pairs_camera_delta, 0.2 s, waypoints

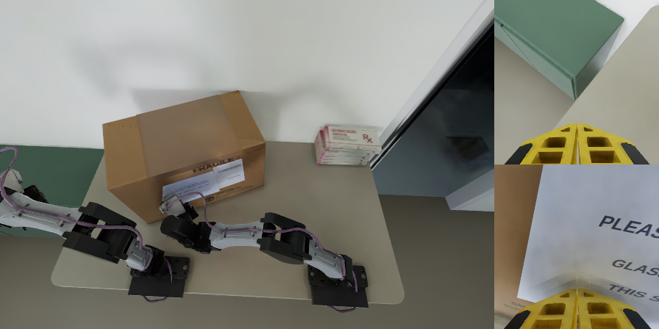R -261 141 868, -50 -50 71, 82 -53 21, 0. L -642 105 726, -39 -6 92, 80 -51 31, 0. Camera 938, 1 -53 -85

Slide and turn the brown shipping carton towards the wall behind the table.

R: position x=-6 y=-43 z=+0 rotation rx=+1.6 ry=-3.4 rz=+6.4 | L: position x=+0 y=+0 z=+0
